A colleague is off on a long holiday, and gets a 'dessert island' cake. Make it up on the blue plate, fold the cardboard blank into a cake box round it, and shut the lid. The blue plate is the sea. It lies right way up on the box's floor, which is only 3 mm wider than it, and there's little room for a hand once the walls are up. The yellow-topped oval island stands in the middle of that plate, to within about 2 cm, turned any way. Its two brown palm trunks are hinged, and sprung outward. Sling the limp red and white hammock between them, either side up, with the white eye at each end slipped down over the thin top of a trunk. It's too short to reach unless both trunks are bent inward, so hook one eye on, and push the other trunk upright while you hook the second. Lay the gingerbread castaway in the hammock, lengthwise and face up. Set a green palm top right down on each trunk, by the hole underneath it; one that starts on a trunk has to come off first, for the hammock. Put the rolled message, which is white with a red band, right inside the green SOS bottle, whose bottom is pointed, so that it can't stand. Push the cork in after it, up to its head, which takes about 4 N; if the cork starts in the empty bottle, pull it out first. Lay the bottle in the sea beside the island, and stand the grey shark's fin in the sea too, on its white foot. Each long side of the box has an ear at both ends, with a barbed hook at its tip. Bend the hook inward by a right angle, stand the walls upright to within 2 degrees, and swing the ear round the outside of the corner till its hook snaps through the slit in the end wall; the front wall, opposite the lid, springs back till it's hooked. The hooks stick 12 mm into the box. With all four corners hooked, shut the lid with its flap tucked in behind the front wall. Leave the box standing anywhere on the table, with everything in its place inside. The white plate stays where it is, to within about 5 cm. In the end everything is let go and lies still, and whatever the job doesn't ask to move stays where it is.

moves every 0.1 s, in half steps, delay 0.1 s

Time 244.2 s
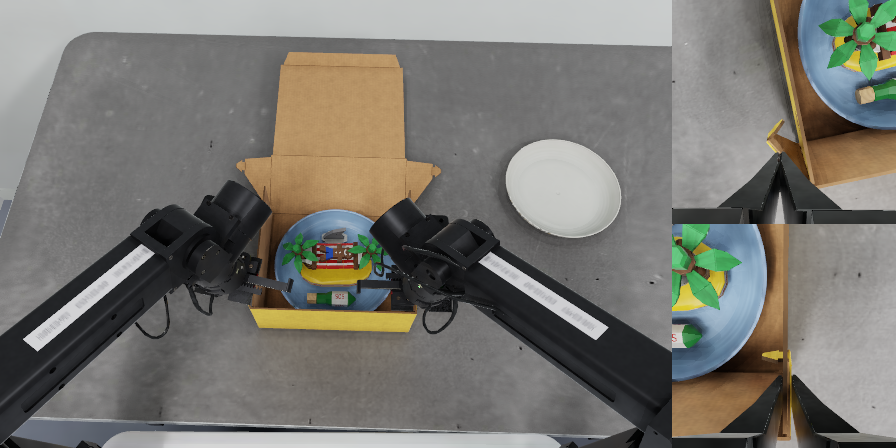C563 R532694313499599517600501497005 L470686316505598519598499480000

L488502492497468506500
L489502498499482507500
L489502501502492507500
L487504502502496507500
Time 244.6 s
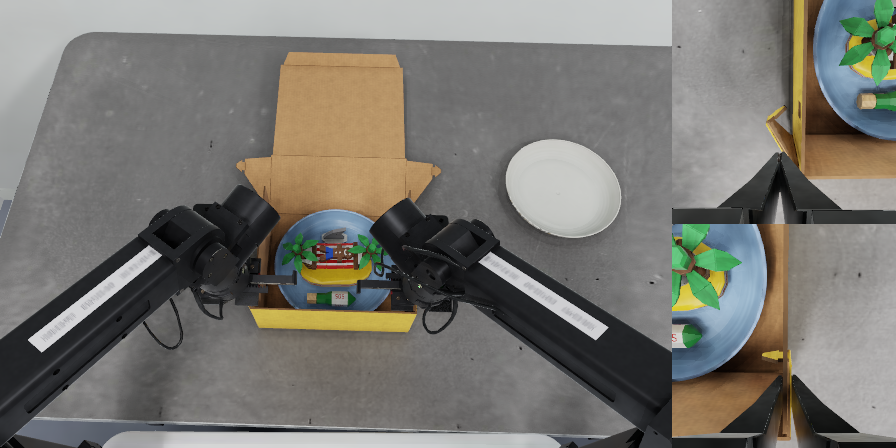C563 R532694313499599517600501497005 L471686314502599517600498497000

L487504502502498507500
L487504502502498507500
L487504502502498507500
L487504502502498507500
L487504502502498507500
L487504502502498507500
L489504501500500506500
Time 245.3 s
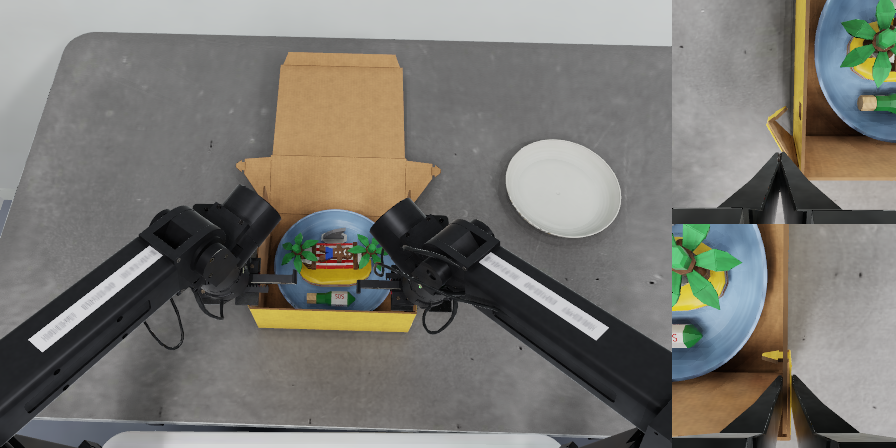C563 R532694313499599517600502497005 L470686314502598517600499498000

L490504499
L490504499
L492504500
L492504500
L492504500
L492504500
L493504499
L493502499
L494502497
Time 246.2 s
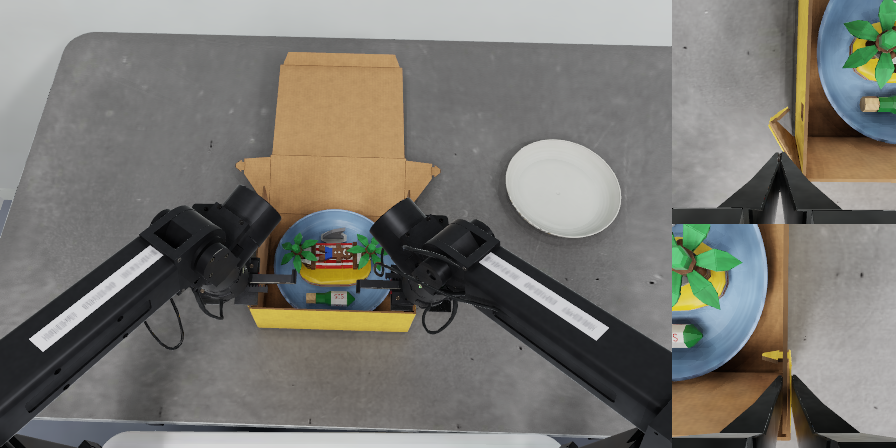C563 R531694313498599517600502497005 L470686314500598518600500498000

L496502499
L496502499
L496502499
L496502499
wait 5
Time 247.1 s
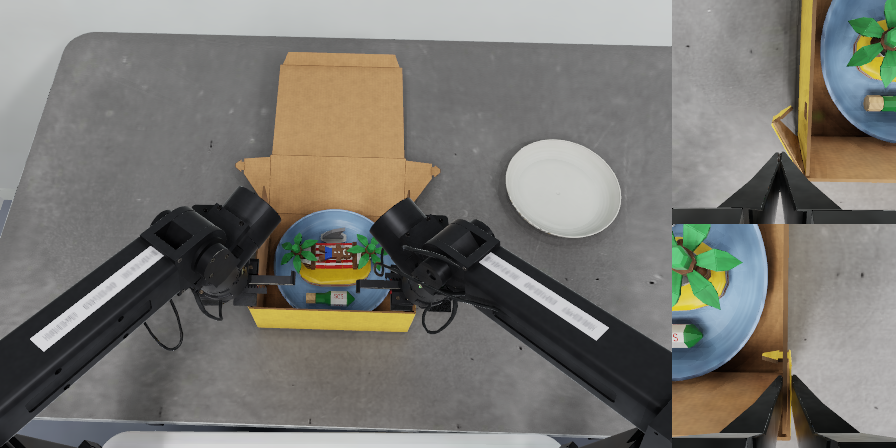C563 R531694313498599517600502497005 L469686314499598517600501498000

L500498500500500500540
L500500500500500500540
L500500500500500500540
L501500501500500500526
L501500501500500500513
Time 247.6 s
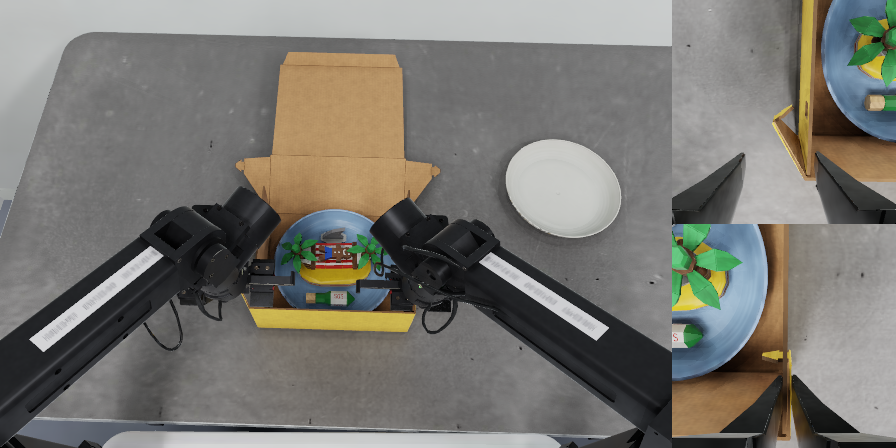C563 R531694313498599517600502497005 L469686314499599517600501498052

hold
hold
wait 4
L504512504500502497500
L509524508500504494500
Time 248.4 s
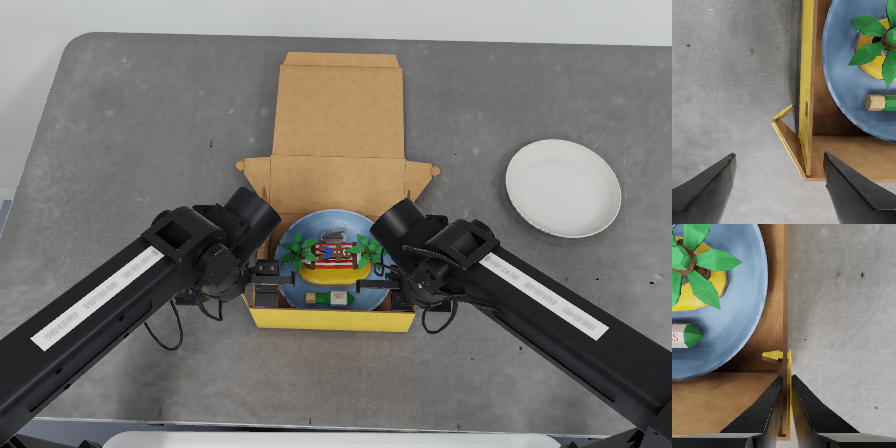C563 R531694313498599517600502497005 L469686314499599517600501498055

L512534508500504494500
L513538506
L520524505
L528510502
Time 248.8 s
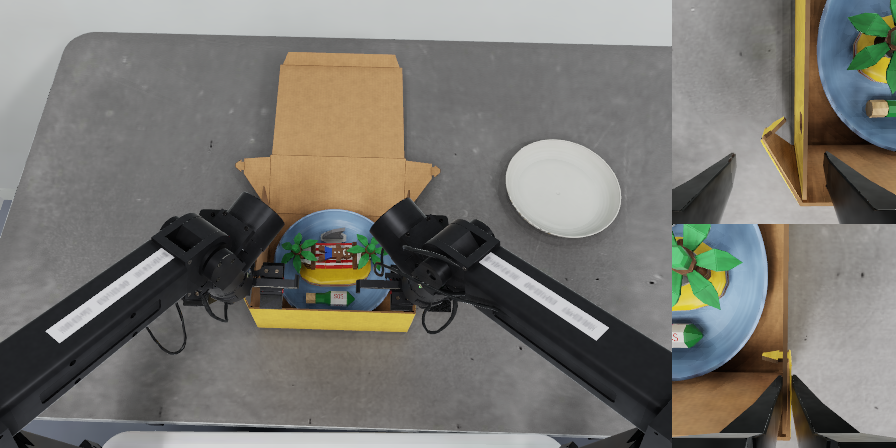C563 R531694313498599517600502497005 L471693315501599517600500496055

L521502500
L510498501
L504498501
hold
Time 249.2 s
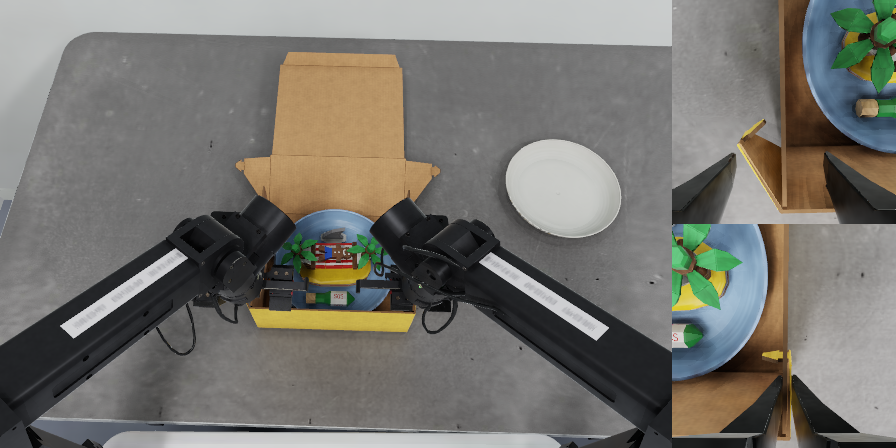C563 R531694313498599517600502497005 L474693315501599517600500495055

hold
L501500501500498497460
L501500501500498497460
L503500500500500497460
L506498500500500497477
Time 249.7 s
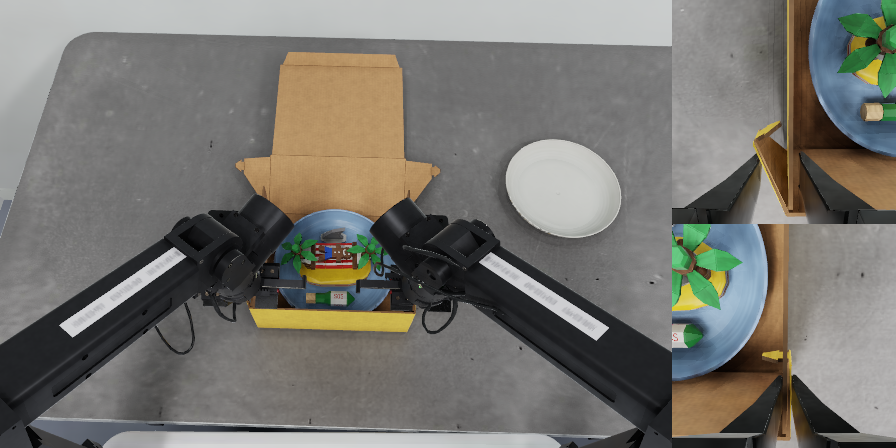C563 R531694313498599517600503497005 L473693316502599517600499496008

L501500499500500500492
hold
hold
hold
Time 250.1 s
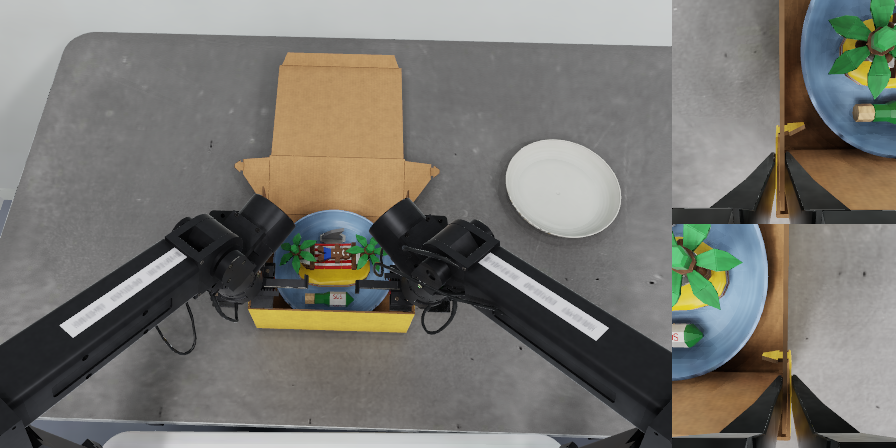C563 R531694313498599517600503497005 L474693315502598517600499496005

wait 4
R500500500501500499515 L500500500500500500516
R501500501501500499515 L500500500500500500516
R503500503500500497511 L500500500500500500512
R507502501
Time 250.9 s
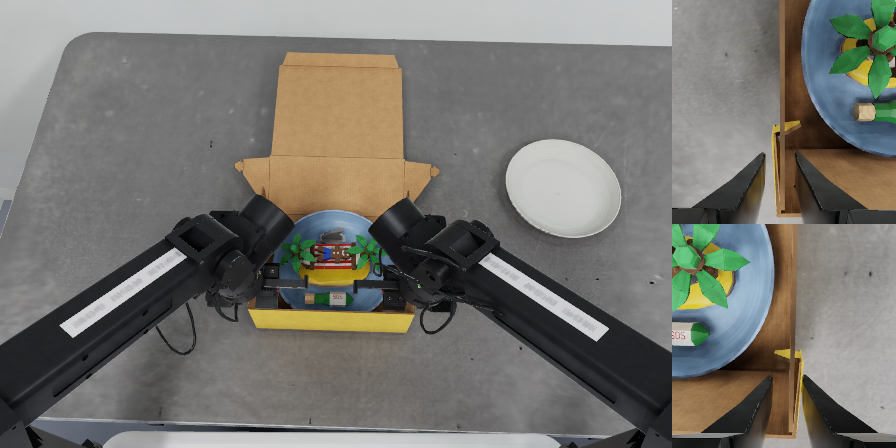C563 R530693313496599517600504498019 L474693315502599517600499496019

R508504500
R508504500
R507504501
R508504500
R508504500
R508504500
R507504501
R508504500
R507504501
R507504501
R507504501
R508504500
R507504501
R507502501
R507502501
R507502501
R507502501
R507502501
R506502500
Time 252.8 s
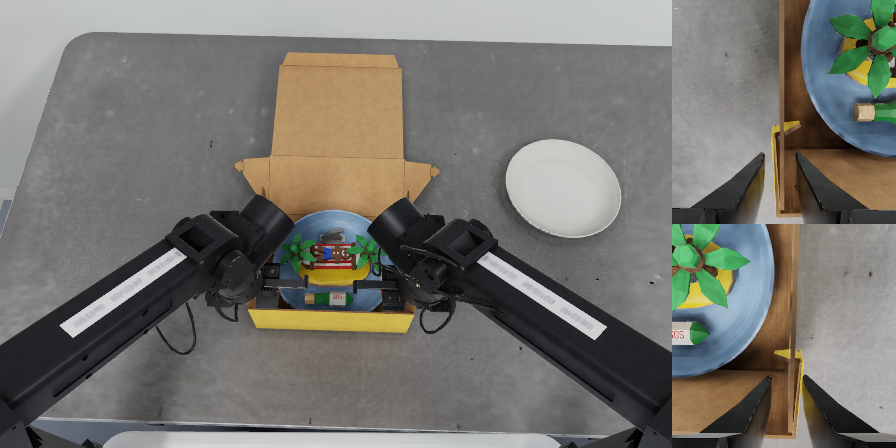C563 R530694313497599517600503498019 L474693315502599517600499496019

R504502498
hold
hold
R503476494500502500514 L500480497
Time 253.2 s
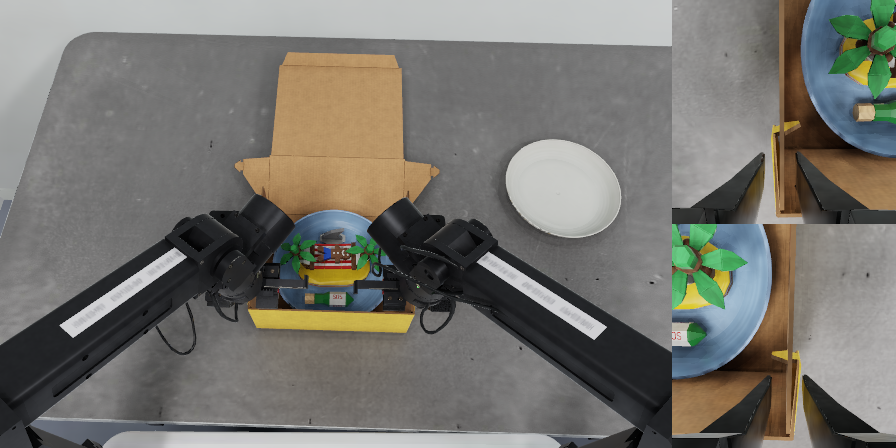C563 R530694313498599517600503498019 L474693315502599517600499496019

R502452491500502500514 L498462493
R504438525502504513508 L499452513503500500500
R507442558502506524500 L499454531
R509458594502508537500 L500474565504500501500
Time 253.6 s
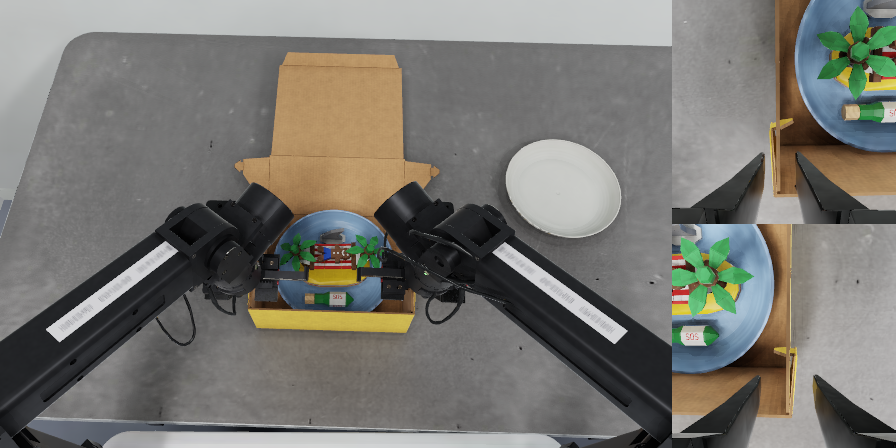C563 R531685316493598518600508495033 L475686317503598519600498496019

R505472610501506544500 L500492589507500501500
R503484622505506548500 L500500589509502502500
R497490625506506549500 L502498581509502502500
R497492628507506552500 L501498555506502503500
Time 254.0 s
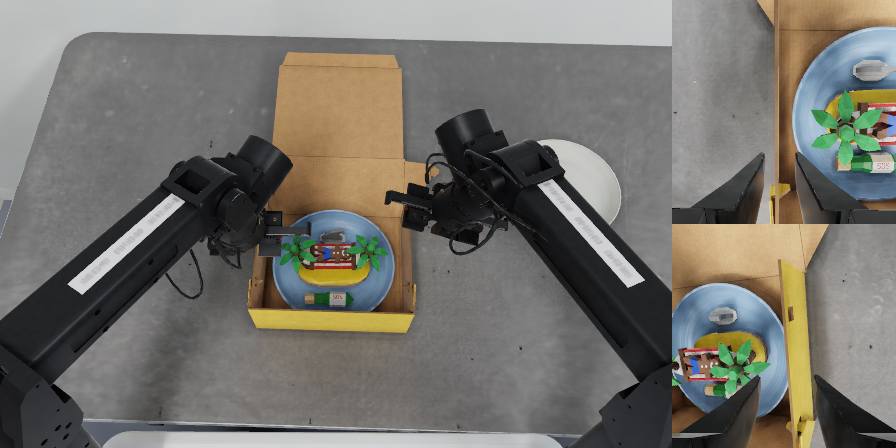C563 R534680341467592522592537486033 L475683335503597524600498496019

R499492629507508552500 L499500540
R500496627507508552500 L498500520
R499500626508508551500 L497502506
R498526618506508549500 L499504499
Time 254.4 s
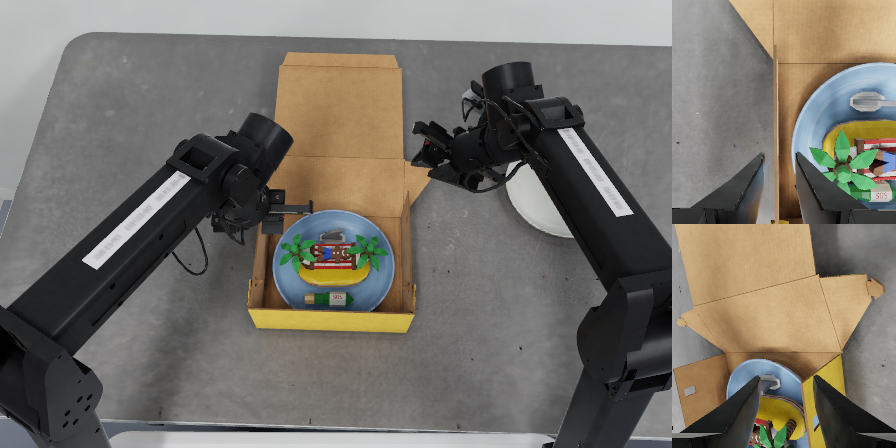C563 R536681366442577528575564481033 L476683339503597525600498496019

R498546609506506546500
R498562591506504538500
R498562577507504531500
R497544554507502522500
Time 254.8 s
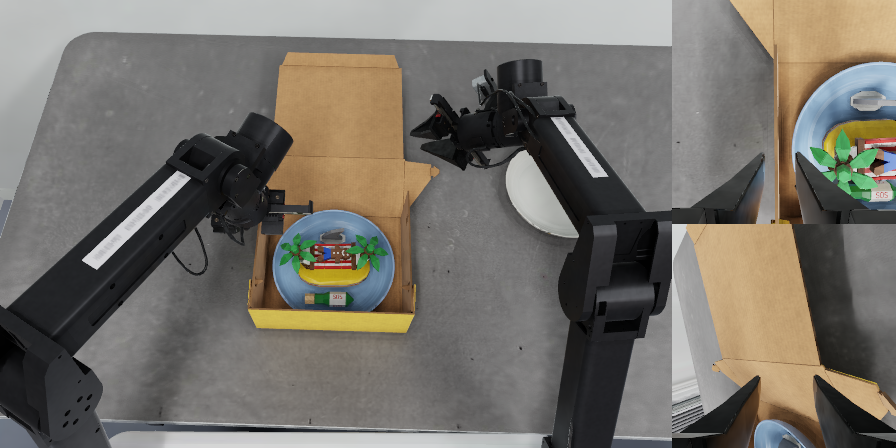C563 R536694384428561532557579479033 L476683339503597525600498496019

R496528537506502517500
R497506521506500511500
R496498510505498507500
R496496504
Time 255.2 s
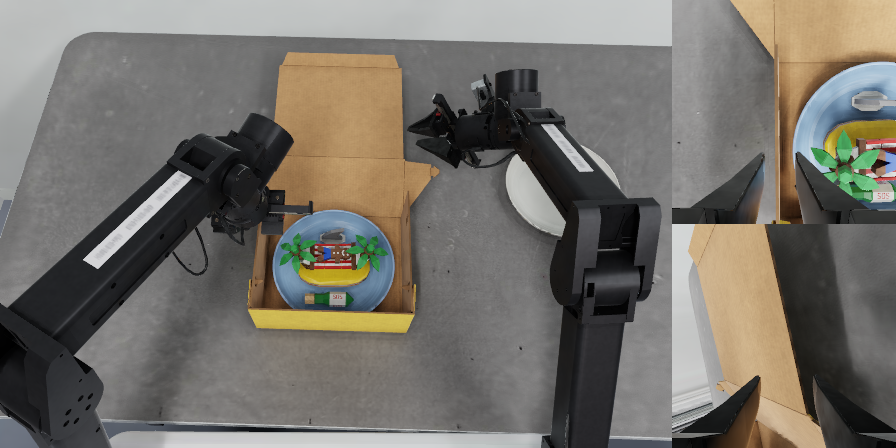C563 R536698388425556535552583479033 L475683339503597525600498496019

R497498503
hold
hold
hold
R483512509 L497516506
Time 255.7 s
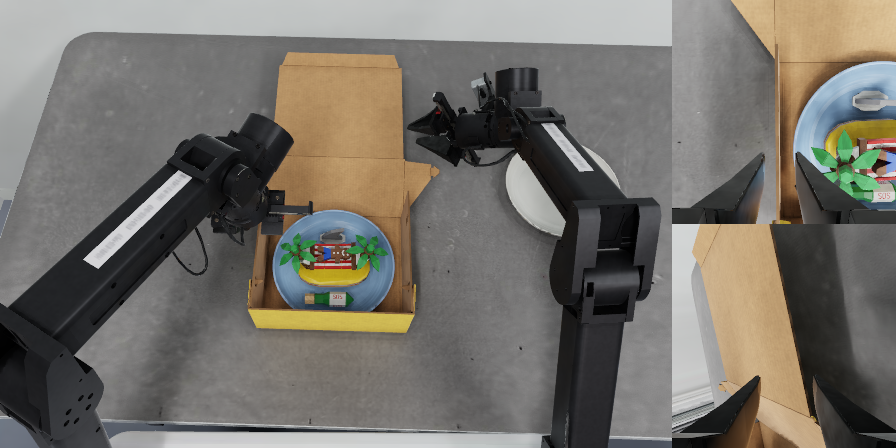C563 R536698389424555535551583480033 L475683339502597525600499496019

R470520518501500501500 L496534510501498501500
R463522520 L498540514
R463518520503502497500 L501536514
R471514517 L502528513
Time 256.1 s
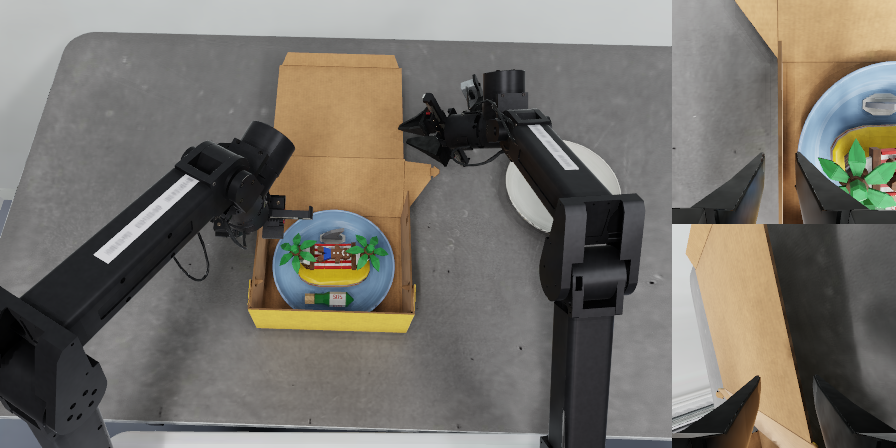C563 R530701392424555534551583480033 L475690341501597525600500496019

R478514515 L501526511
R491510510 L500514508
R496504504 L500506503
R499500504
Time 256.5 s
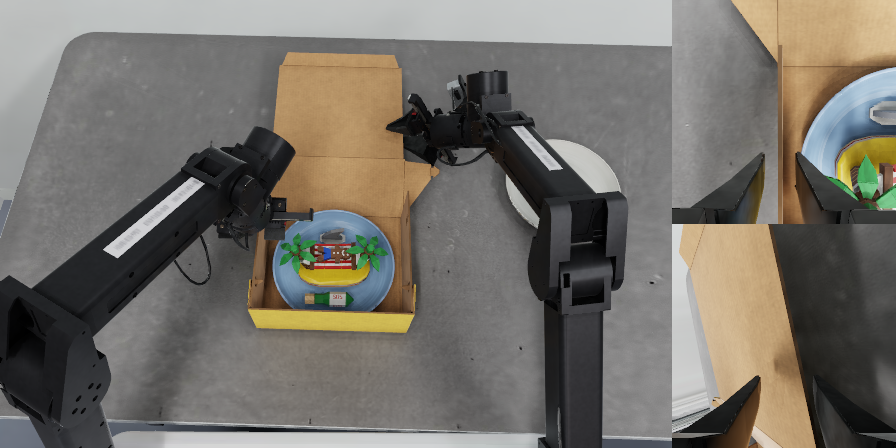C563 R528703393425555535552583480033 L475693342501597525600500496019

hold
hold
hold
L501498501501500501481
L501498501501500501481
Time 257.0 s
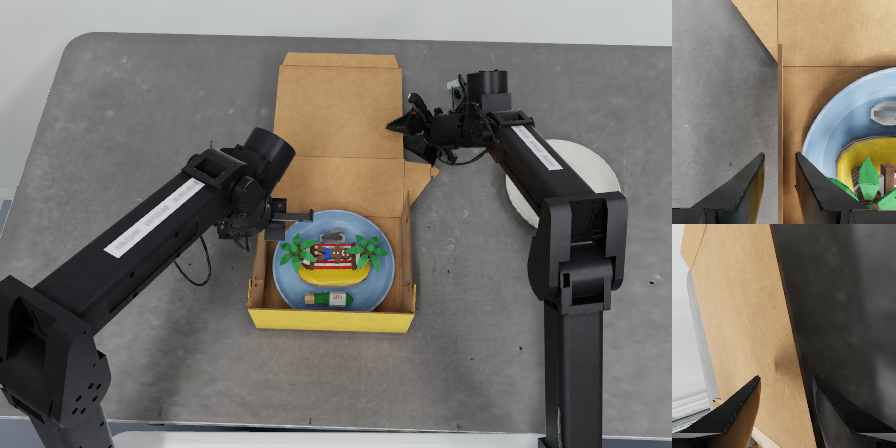C563 R528703393425555535552583480033 L475693342501597525600500496013

L499498501500500500493
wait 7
L503510497
L503522494
R497482492513494504500 L501528496
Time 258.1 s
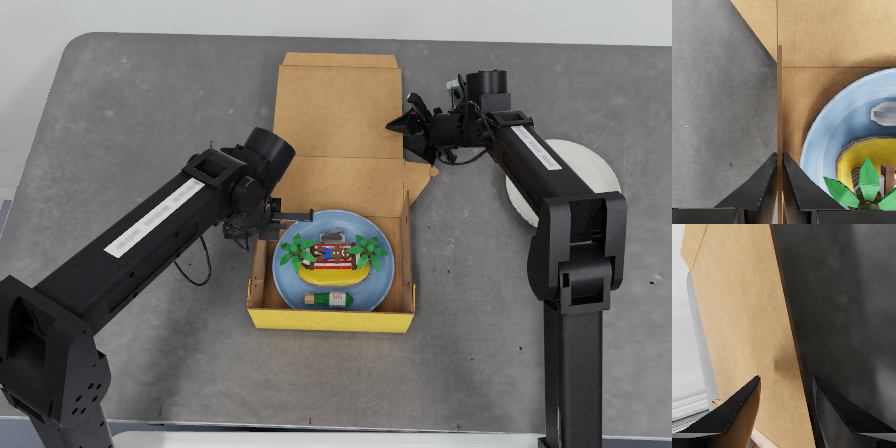C563 R527703393425555536552583480033 L475693342502596526600499496003

R494464486526488507500 L501532496
R492440479542478511500 L501532496
R490428472550472513500 L501530496
R488420462554464512500 L500530494
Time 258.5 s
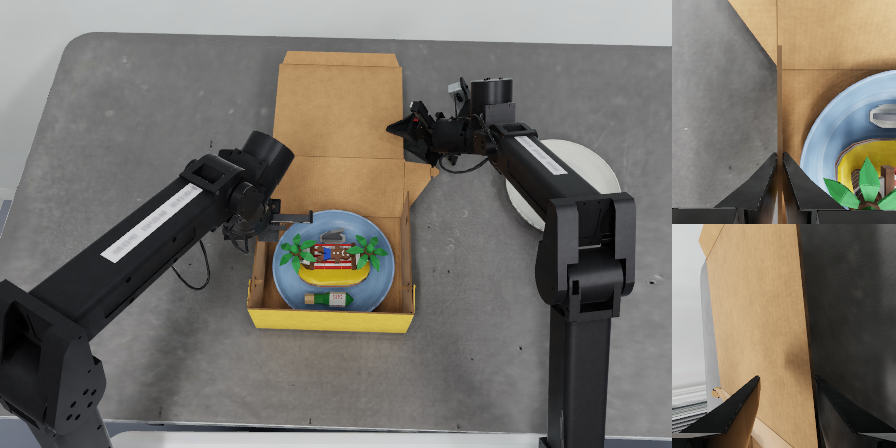C563 R528700390421547539551586499034 L475693342502596528600499496003

R487414455558460510500 L500532494
R485418445560456503500 L500532494
R483424441559454497500 L500530494
R486430436558456493500 L500530494493498502498
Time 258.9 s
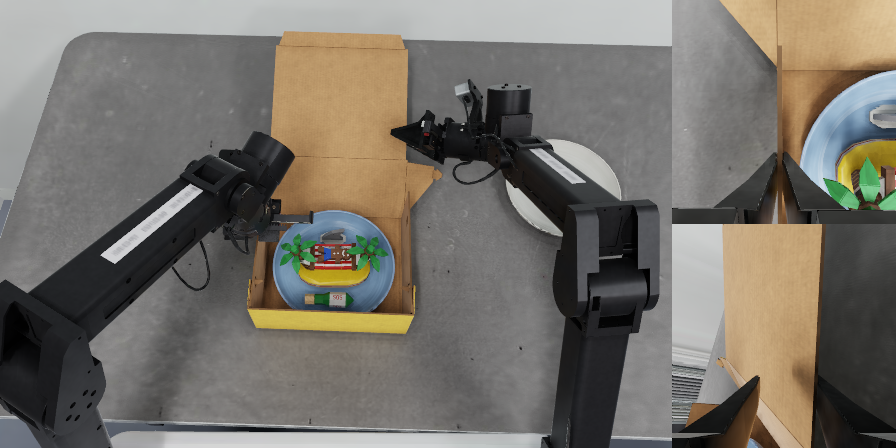C563 R528692384415538536549582531034 L475693342502596529600499496003

R486436430558458490500 L500532494493498502498
R484442426557462487500 L500532494493498502498
R484450423556464486500 L500530494
R482460422555470485500 L500530494
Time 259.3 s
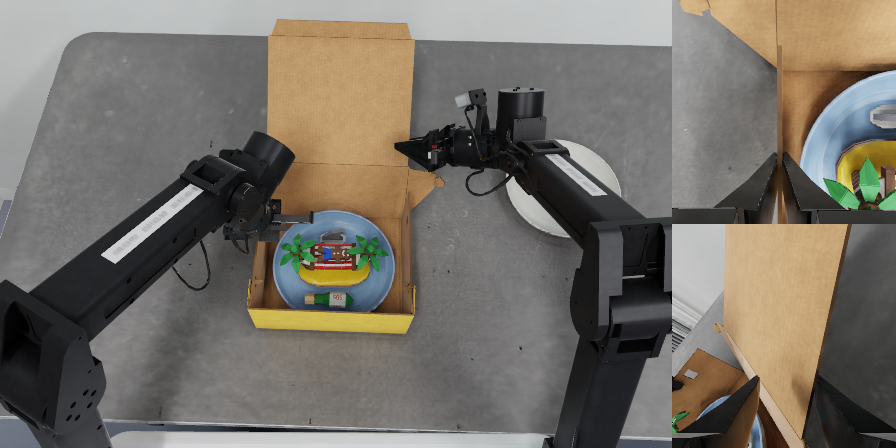C563 R529684372413538532549556567034 L475693342502596528600499496003

R481466420554472482500 L501532493
R480474427549476485500 L501532493
R479482434542480490500 L500530494
R479486440537482496500 L500530494
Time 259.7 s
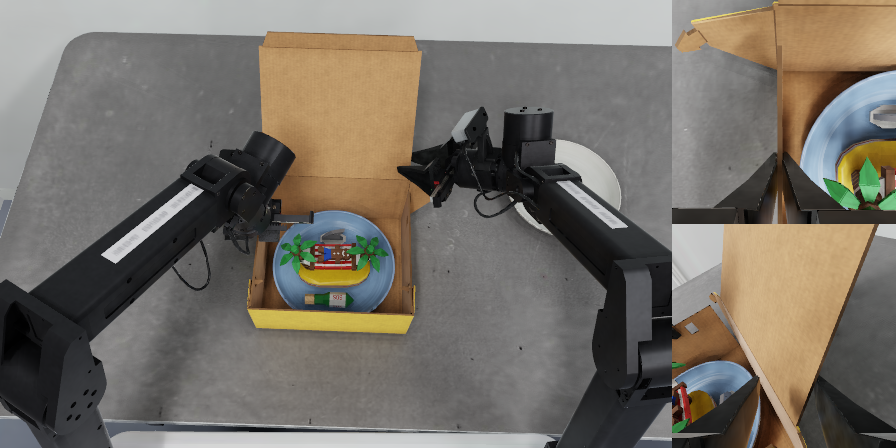C563 R529682362416541537549525584034 L475693342502596528600500496003

R479488440532484497500 L501532493
R478490444527484497500 L501530493
R476490449523484499500 L500530494
R477490457511484502500 L500532494494498500498
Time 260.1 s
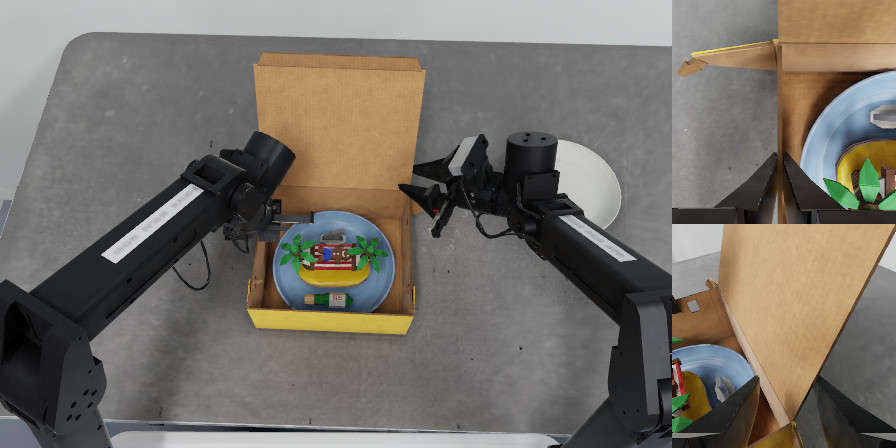C563 R530682357419539545550504587035 L475693342502596528600500494003

R474488463503482506500 L500532494494496500498
R472488466498480509500 L501530493494496500498
R472486466498480509500 L501530493494496500498
R472486480488482513500 L500532494494496500498
